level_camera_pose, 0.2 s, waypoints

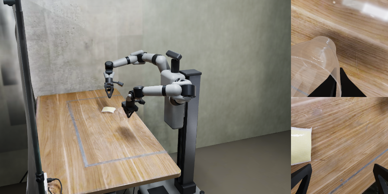R -275 702 1952, 4 85 -52, 8 -53 -85, 89. L -109 725 1621, -13 96 24, 60 27 -75, 5. Base. Camera 849, 0 34 94, 100 0 0
R431676738504585448508447415089 L473681655487596524560527425005 B500500500

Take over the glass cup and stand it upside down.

R432673735507579439509439421090 L472679657482591536557540428000
